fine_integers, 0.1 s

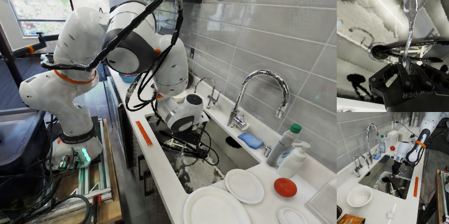R 515 -27 122, 16 24 -96, -70 72 6, 19. Camera 132 -616 787, 32 76 -57, 93 -36 5
51509,-2717,12207,-10766,26878,2402,1856

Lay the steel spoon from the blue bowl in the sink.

51956,-5418,10507,-11002,26655,2325,10
